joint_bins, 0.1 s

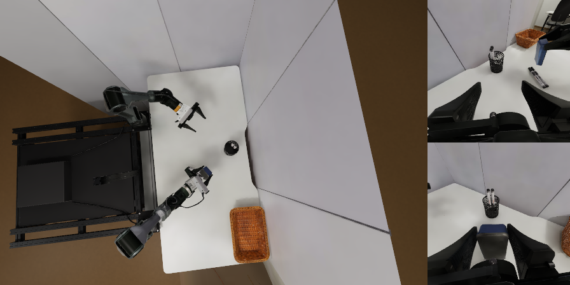R joints 33 93 -40 4 -20 -4, 355 -51 185, 72 51 -47, 58 -82 0, 56. L joints 13 87 -33 82 -52 -46, 346 211 182, 66 -62 -43, -68 -73 0, 84. Camera 392 -58 1320, 2 14 -99, 99 -13 0

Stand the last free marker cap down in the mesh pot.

128 128 128 128 128 128 38 128 128 128 128 128 128 216
